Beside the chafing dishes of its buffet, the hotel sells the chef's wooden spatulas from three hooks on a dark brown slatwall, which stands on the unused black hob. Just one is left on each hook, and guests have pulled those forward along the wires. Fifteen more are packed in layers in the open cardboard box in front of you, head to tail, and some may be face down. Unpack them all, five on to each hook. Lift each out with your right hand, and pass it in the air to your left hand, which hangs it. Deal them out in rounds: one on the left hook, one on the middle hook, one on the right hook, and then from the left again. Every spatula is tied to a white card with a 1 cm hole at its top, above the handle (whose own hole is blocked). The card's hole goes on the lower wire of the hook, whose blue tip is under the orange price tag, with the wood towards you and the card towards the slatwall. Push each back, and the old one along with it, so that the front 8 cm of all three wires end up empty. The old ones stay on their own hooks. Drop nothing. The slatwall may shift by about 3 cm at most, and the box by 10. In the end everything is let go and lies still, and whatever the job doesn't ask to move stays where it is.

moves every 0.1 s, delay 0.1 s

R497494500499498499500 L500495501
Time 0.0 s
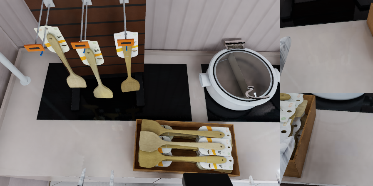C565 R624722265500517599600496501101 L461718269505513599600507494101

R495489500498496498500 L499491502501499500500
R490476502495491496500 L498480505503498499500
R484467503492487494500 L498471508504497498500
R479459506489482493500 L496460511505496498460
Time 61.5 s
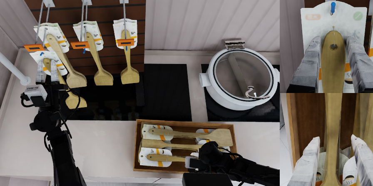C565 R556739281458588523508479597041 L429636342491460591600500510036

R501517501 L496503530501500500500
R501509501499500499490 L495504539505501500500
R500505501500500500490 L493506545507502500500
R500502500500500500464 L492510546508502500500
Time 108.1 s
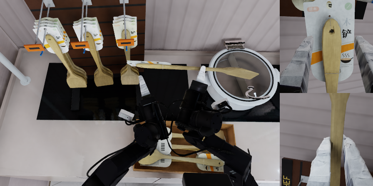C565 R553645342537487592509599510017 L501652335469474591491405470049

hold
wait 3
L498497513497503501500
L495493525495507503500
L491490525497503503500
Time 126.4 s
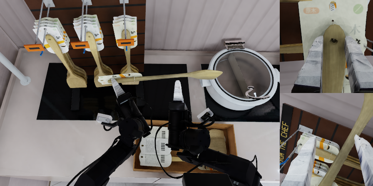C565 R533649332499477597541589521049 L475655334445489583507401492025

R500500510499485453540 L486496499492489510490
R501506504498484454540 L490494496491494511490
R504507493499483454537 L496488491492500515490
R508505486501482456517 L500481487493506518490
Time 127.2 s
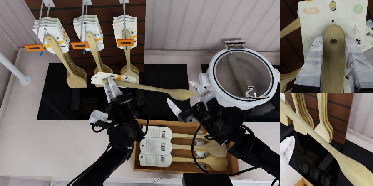C565 R535656322437521575575490566100 L476645328461478589561421507025

R532531466499471465500 L522483489495510533490
R535540463493469469500 L522484496497506536490
R541543461486471477500 L525487509498501538490
R543541458481472483500 L524488518499496539490
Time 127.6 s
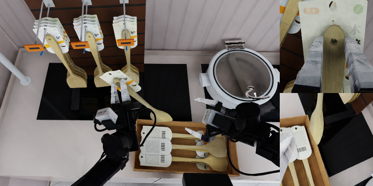C565 R545669307426552543533472590100 L485639326482469593590457503025

R538529465482480490500 L520493530500494532490
R530516472483487496500 L515501541499493526490
R517506486491493499500 L508505538499495515490
R507502498497499499500 L502508531498498505490
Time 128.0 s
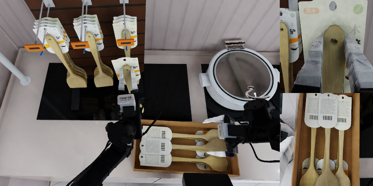C565 R558679292426567507503492600100 L491634335491461591600496509025

L501508519
L500504508
L501502503
L501502502
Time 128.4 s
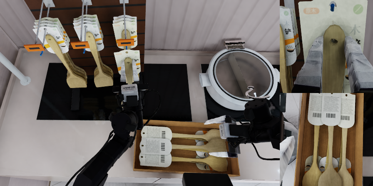C565 R559680292426567506502494600100 L492635341490462592600499510025

L501502502
L501502501
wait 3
R498510504499501498488 L500501502
R495519507499501496488 L500500503
R491542512497501491482 L499500504
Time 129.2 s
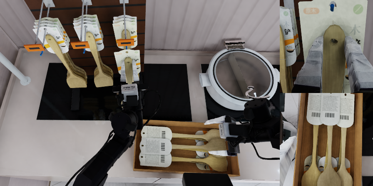C565 R559681293427568506503493600093 L492635341491462592600499510025

R487560515496500487487 L500500504
R487577511495500483481 L500500505
R489584507495500482487 L500500505
R495580499495499483481 L499501505
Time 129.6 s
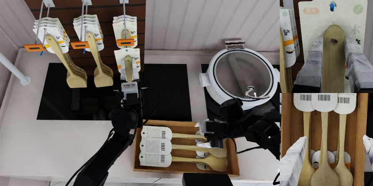C565 R555709300443582505504496600066 L492635343491462592600499510025

R499575496496499483487 L499502505
R501561493497499486481 L499502505
R501548492498498489487 L500502505
R502534494499499493494 L500501503
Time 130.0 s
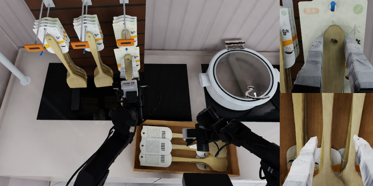C565 R555732299460592501502500600044 L491636345491462592600500510025

R501523495499499495500
R501513497500499497500
R499507498
R499504498
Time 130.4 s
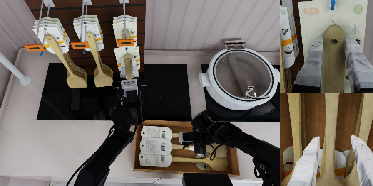C565 R556739298465594500502500600041 L491636345491462592600500510025

R499502498
hold
hold
hold
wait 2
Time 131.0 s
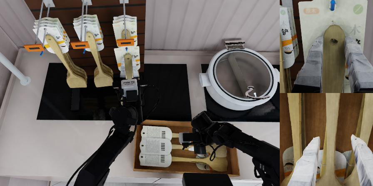C565 R555740298465594500501500600041 L491636345491462592600499510025

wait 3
R500508499 L500502502500500500507
R500515498 L499504504
R501522496 L499506508500500500517
R501524497 L499506510500500501517
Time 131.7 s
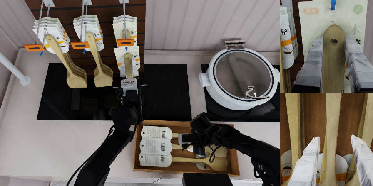C565 R555745298465594501501499600041 L491636346491461592600499509031

R502521497 L498505521500500501510
R502516498 L496503530500499501500
R501509500499500499490 L494504539504498502500
R501504500499500499490 L495505544508499503500
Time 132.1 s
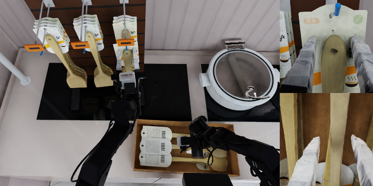C565 R555751297465594500501500600036 L490634354491456589600498509041

R500501501500500500464 L495509546509499503500
R501500501500500500468 L496512545509498503500
R501500501500501500484 L497513536505498502500
R500499501500501500485 L499514529
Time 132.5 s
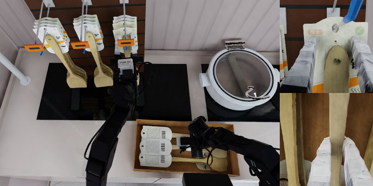C565 R555752296466594500501501600016 L488632366492443582600499509041

R500499501500500500485 L500511518
L500509512
R500494501 L502508496496500500500
R500487501 L504509483494500500500
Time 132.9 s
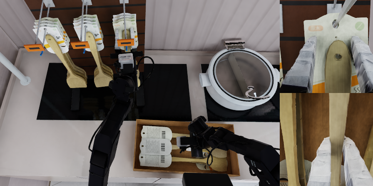C565 R555751296466594500501501600016 L488634371491442581600499510041

R500475501 L507504457492500500508
R499464501 L508493434492501499508
R498457502 L509483420492502498505
R497458502 L507479417493501497500
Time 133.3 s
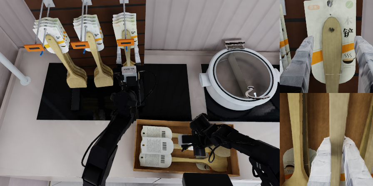C565 R556740296467594499501502600016 L491639354491456589599501511049

R497468501 L505481433495502498500
R497477501 L504485452496502498500
R498488500 L500492475
R498494500 L503498490
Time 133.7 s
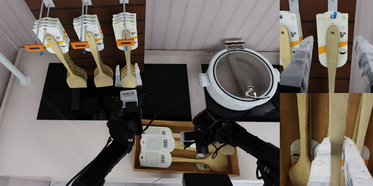C565 R556731297466594499501501600016 L491632334490460591599499510049

R499498499 L501503498
R499499499 L502504500
R499499499 L502504500
R499499499 L502504500
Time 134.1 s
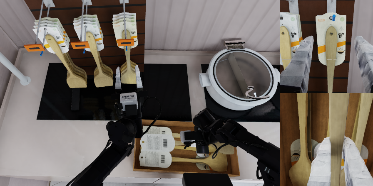C565 R556731297466594499501501600016 L491632334490461591600499510049

L501503500
hold
hold
hold
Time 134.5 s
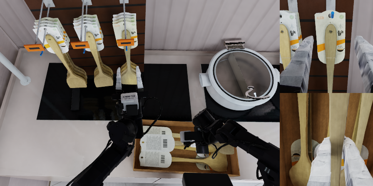C565 R556731297466594499501501600016 L492633334491462592600500510049

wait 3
R495493499500502504490 L499498499501502499500
R490486498499503507490 L498495498502504498500
R480470496497505515490 L495489492505508495500
R473457495495508521490 L491483488507512492500
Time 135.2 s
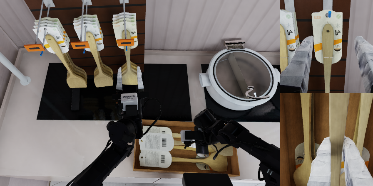C565 R553727296460592499505504600016 L493633334495461592600498505049

R467441495492509527490 L486476480508516489500
R464433494489510531490 L481471474509518486500
R464428496486509532490 L478466465510521484500
R465426496485506532490 L478464459510523483500
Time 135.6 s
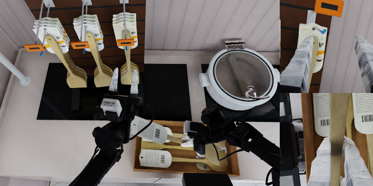C565 R539704293428569494515524596016 L490626327511452587595480477049

R465425498484501531490 L480464451508526484500
R466425497483497531490 L483464445507528485500
R466427495487492529490 L487470441504528488500
R466432491491487527490 L493476440501528491500
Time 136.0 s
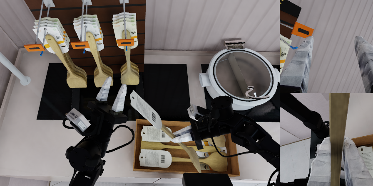C565 R526673291406528482499552585016 L486614310534442574569462439049

R471442485497484524490 L499486450498524496500
R476450482503484522490 L503492458498519501500
R484466484504488516490 L503497473498511502500
R490478487505492511490 L501499484499506502500
